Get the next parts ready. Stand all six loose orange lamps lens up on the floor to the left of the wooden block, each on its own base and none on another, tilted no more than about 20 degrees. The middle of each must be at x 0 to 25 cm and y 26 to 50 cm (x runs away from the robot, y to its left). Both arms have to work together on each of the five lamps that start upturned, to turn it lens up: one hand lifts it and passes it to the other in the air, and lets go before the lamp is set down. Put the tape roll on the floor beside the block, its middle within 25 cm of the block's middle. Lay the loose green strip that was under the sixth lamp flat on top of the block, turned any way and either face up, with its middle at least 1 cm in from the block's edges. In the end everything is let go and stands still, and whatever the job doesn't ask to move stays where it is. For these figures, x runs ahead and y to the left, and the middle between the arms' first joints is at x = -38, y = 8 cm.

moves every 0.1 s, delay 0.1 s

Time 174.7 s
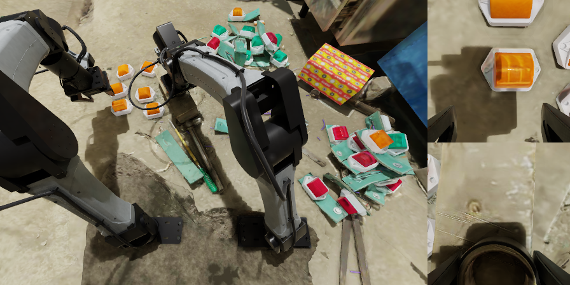C569 R467620350473587541584500554054 L405614335493598519593499536067

R504486494496499498490 L493466487512501506500
R508482505499501500490 L494469486511501505500
R515483513500503501490 L494472486510500505500
R526494519500505501490 L496476487508500504500
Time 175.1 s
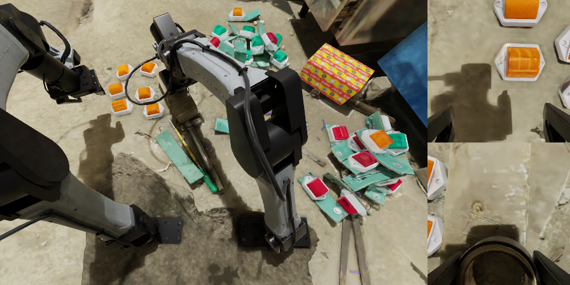C569 R467614350473587541584500554054 L403607331490596527593499538069

R536502524499507500490 L497480487507500504500
R530505519499506500490 L499484492505501503500
R529509519499505500490 L500488495504502503500
R527511520500505500490 L501490499504502503500
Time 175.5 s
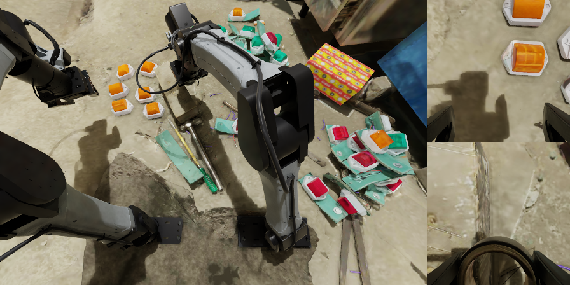C569 R476613357476587544588500547054 L401604327488594531592499540069

R524511519500504501490 L502490499503502502500
R527515521500505500490 L502490499503502502500
R533517524500506500490 L501489499503502502500
R530516522500506500490 L501489498503502502500
